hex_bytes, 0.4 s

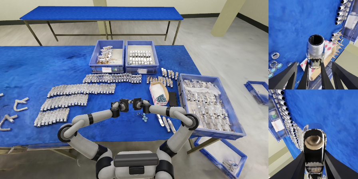R 8 866 566, -39 63 67, 2 73 -68, 28. L -48 839 533, 29 65 70, -1 -73 68, 54. Camera 1013, 1 77 63, 100 -2 0

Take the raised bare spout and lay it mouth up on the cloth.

800800800800800800FFF8017D68BD80C8067FB62E
